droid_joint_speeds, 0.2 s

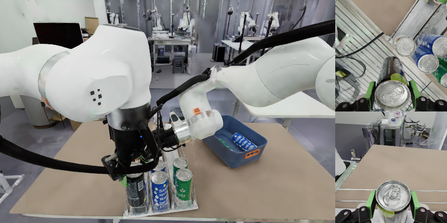R joints 23 21 20 -118 95 131 -136, 410 152 116, -15 92 -35, 99 16 0, 53. L joints -16 -47 -35 -142 -23 100 -83, 181 111 228, 4 4 -100, 72 -69 0, 54. Camera -152 17 590, 88 2 -47, 3 -100 0

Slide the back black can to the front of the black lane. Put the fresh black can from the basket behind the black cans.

[0.00, 0.00, 0.00, 0.00, 0.00, 0.00, 0.00, 0.84, -0.06, -0.04, -0.21, -0.34, -0.11, 0.40, -0.04, 0.82]
